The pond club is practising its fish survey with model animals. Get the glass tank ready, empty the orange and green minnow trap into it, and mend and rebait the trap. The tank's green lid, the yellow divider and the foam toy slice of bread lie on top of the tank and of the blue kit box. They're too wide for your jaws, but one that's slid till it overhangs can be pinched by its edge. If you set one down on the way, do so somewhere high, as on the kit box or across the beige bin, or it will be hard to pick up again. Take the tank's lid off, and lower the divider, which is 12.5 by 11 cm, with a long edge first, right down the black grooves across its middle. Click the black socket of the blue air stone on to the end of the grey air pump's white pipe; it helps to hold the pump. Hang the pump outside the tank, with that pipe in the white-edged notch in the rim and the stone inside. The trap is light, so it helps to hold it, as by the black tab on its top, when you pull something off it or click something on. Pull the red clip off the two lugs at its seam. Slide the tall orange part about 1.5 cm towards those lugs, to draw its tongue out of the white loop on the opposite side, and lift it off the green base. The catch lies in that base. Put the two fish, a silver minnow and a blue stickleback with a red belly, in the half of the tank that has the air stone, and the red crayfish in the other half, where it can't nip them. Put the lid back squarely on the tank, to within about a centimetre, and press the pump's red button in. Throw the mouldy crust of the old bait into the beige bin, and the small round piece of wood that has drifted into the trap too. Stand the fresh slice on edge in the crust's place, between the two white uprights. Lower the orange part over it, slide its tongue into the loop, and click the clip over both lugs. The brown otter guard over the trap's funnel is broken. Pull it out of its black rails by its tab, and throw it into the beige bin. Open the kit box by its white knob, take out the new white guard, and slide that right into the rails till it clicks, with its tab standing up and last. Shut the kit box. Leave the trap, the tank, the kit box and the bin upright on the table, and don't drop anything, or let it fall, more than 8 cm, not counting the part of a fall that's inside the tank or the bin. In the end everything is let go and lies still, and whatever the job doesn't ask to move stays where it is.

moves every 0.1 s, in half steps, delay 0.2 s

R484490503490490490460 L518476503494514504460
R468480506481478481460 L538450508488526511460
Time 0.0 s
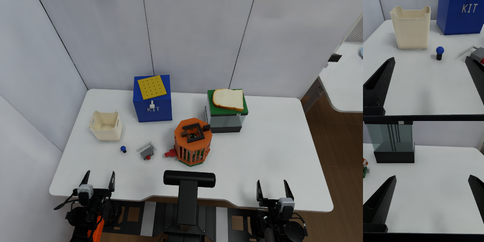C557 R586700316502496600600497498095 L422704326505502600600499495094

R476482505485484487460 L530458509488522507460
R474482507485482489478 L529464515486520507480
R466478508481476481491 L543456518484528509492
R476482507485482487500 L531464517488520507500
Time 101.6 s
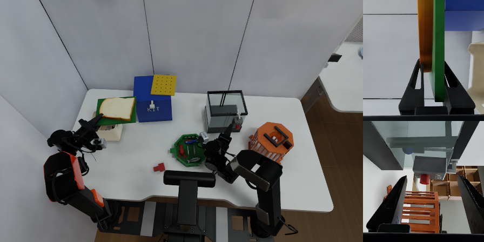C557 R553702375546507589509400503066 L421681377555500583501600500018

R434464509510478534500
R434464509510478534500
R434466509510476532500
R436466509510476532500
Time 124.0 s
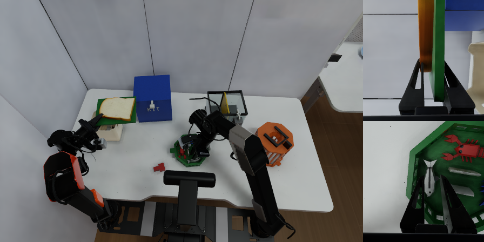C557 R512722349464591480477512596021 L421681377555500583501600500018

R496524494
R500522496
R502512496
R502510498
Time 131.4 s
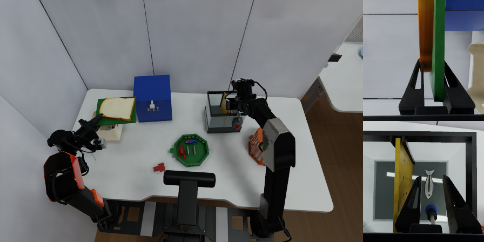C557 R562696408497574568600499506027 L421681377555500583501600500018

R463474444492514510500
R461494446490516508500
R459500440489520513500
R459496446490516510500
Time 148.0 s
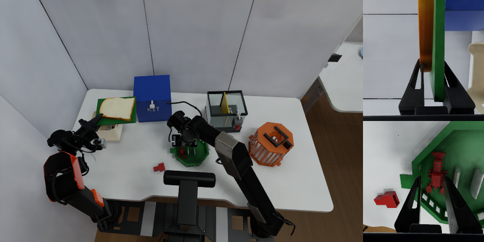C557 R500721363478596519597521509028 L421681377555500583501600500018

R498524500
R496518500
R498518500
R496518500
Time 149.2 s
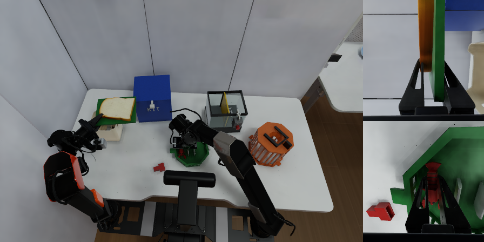C557 R499729364476595519597523509013 L421681377555500583501600500018

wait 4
R512452501
R524404503502500500490
R539380516514500503490
R551378528524502507490
R563388529524504505490
R567394529524502505490
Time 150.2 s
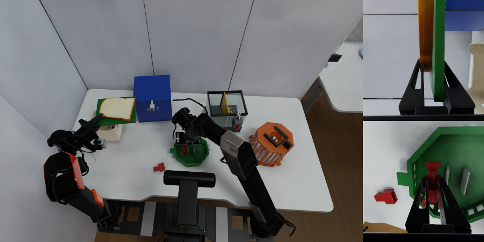C557 R506712365476594525597522510013 L421681377555500583501600500018

R568396531526502505490
R569396529526504505490
R570398535526504505490
R572404543528504503490
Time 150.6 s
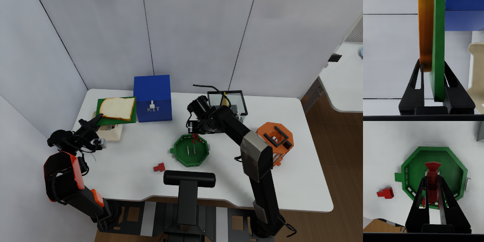C557 R516696370475589538597522513013 L421681377555500583501600500018

R565428551528506499490
R555452555524508497490
R547464558522508495490
R530480539514506495490
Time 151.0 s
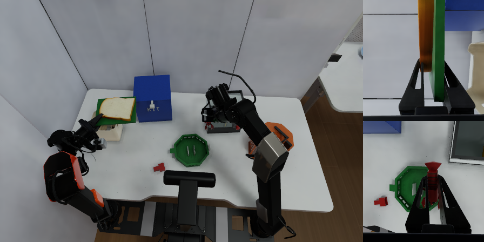C557 R529680378476581553597520514013 L421681377555500583501600500018

R524500543512506493490
R527510557514506489490
R535520568513508487490
R524518545508506492490
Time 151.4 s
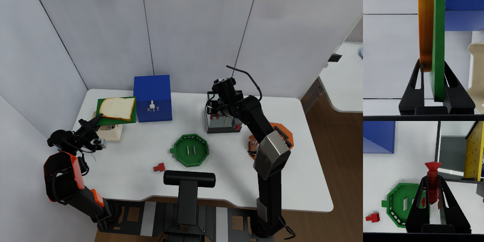C557 R534677387481575563598514513013 L421681377555500583501600500018

R522518543508506492490
R523520555512508489490
R527524565513510487490
R520546549506506490490
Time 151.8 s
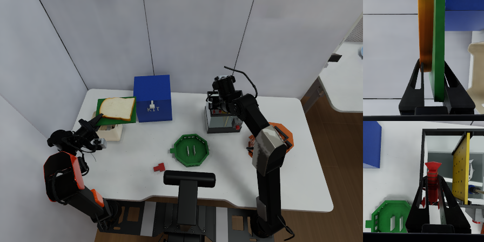C557 R538681398489571569599507509013 L421681377555500583501600500018

R512554531500502494490
R509546518496502494490
R508526510
R506520508
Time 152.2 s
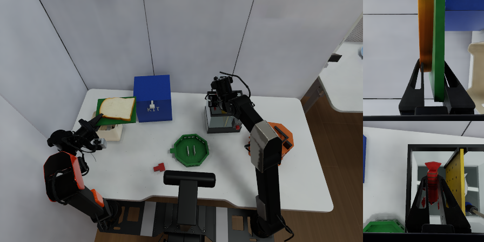C557 R541689406495569572600501506013 L421681377555500583501600500018

R504520508
R504518506498500500490
R506512504
R506510506
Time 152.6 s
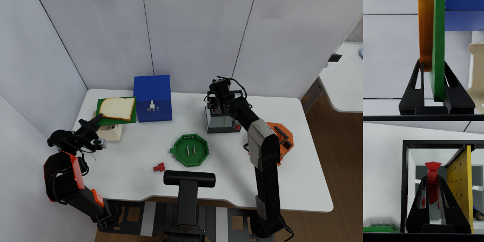C557 R541694408496570571600500505013 L421681377555500583501600500018

R504512504498500498490
R504512504
R504514504
R504508504
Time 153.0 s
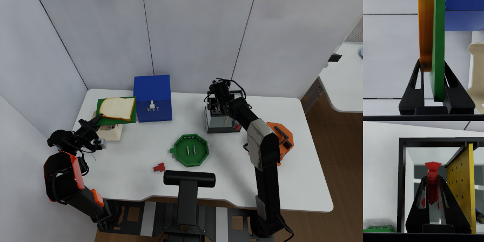C557 R541697409497571570600500505013 L421681377555500583501600500018

R504502502500498500520
R504496502500498500520
R506496502500500500515
R504496502
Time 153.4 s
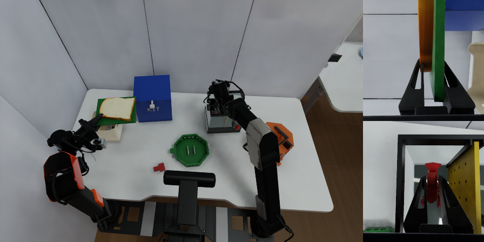C557 R541699409496571570600500506023 L421681377555500583501600500018

R504498500
R504498500
hold
hold
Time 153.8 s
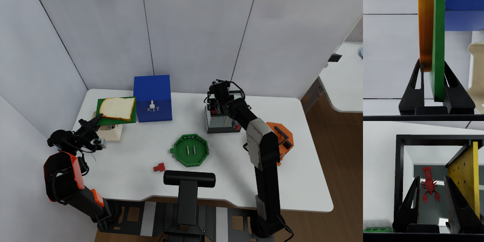C557 R541699409496571570600500505031 L421681377555500583501600500018

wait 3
R502470490504500500500 L526500505
R501442482506500502500 L555502509
R501422476510500504500 L578502506
R499434484510500504500 L564498501
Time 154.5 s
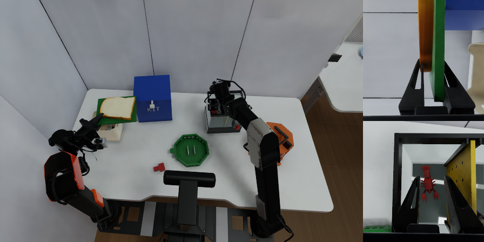C557 R542696407496572570600500506031 L424681379553500585501600499018

R511460487510490504500 L564494503500506500490
R527476489512482505500 L568494509
R543484488512482505500 L585492510502506502490
R534486492508492504500 L558492503504508502490
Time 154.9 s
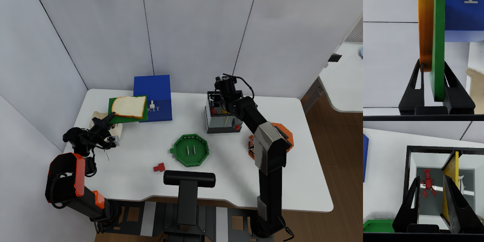C557 R543686405490566575599501511031 L434682381554502584501600497018

R530492495508490504500 L558492503502508500490
R532498496510480504500 L565494509
R548502494508480504500 L585496510502506500490
R534498496506490504500 L558498503502506500490
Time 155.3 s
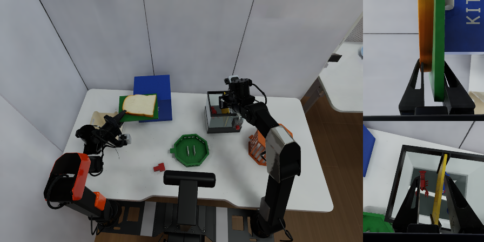C557 R549683404479560577597503524031 L446681382554501584501600498018

R530494497508490504500 L556500505500506500490
R530496497510482504500 L565500511
R546498496510482506500 L583496510502506502490
R534496496508490504500 L558500505500506502490
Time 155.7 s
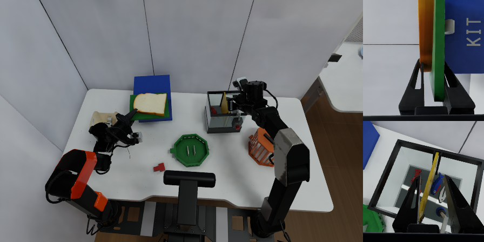C557 R555683403467555577593504538031 L458681385555501583501600498018

R532498496508490504469 L556500505
R532496496510482504469 L567498511500504500490
R546496498510482504483 L585496510502506500490
R534498498506490504500 L554500505
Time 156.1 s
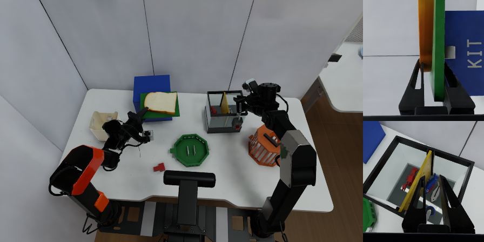C557 R561682402457549576588504547009 L468681386556502583500600498018

R532498500506490504500 L556504505
R534498498510482504500 L567500511500504500490
R546496502512480503500 L585496510500506498490
R532504502506490504500 L554502505
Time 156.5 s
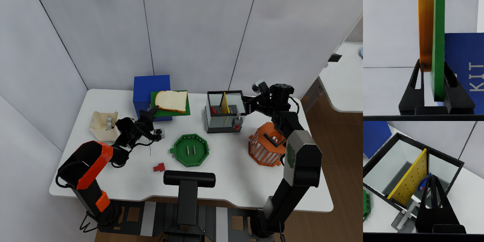C557 R567680401445542572580502560000 L481680389558501582500600499018

R530506503504490504500 L554504505
R532500496508482504500 L565500511500502500490
R546498498508482506500 L583496510
R532504500502490504500 L556502505
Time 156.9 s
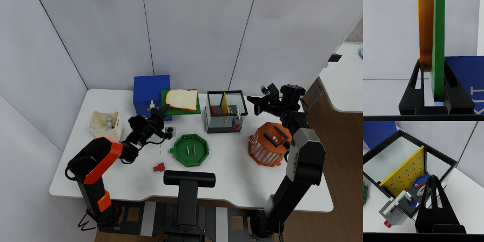C557 R572680400437537568573500568000 L490681390558502582499600498018

R514506503 L556502505500504500490
L565500509
L583498510502504500490
L556502505
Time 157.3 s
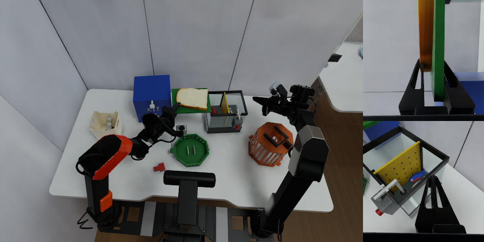C557 R578681400432535565569501572000 L503680393559502581500600498018

L554506505
L561504509
L570502507500504500490
L554506503
